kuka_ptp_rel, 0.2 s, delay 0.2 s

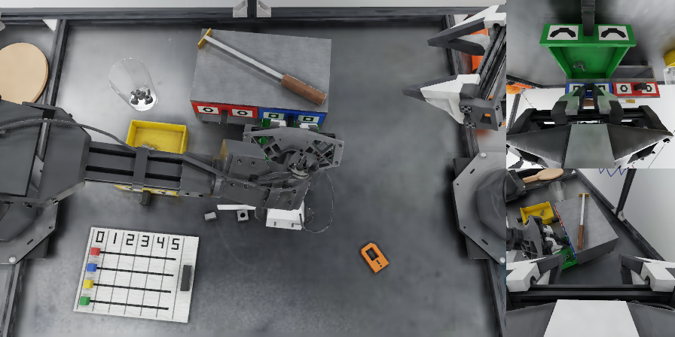R joints -29 -49 47 -3 40 2, 141 -220 265, 40 68 -62, 87 -50 1, 76. L joints -2 37 -17 48 72 78, 132 -62 87, 70 -8 -71, 10 99 -1, 15. Camera -127 -1 688, 29 1 -96, 0 -100 -1

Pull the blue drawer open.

R: GRIP(75.8)
L: GRIP(2.5)
